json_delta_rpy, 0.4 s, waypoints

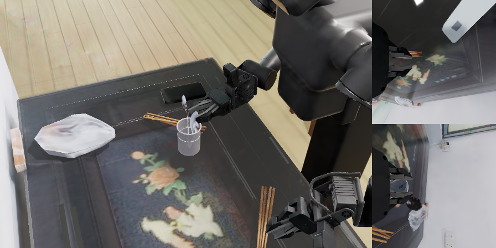R 301 -120 149, 97 23 -10, 23 -97 0, 36. L 244 321 91, 58 -28 -76, 65 -39 65, 23. Camera 666 810 1033, -25 -69 -68, -94 34 0

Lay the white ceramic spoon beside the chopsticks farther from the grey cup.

{"right": {"position": {"x": 2.0, "y": -1.2, "z": 102.2}, "rotation": {"roll": 0.2, "pitch": -0.7, "yaw": -0.1}, "grip": 0.00}, "left": {"position": {"x": -0.1, "y": -0.2, "z": 0.0}, "rotation": {"roll": 0.0, "pitch": 0.0, "yaw": 0.1}}}
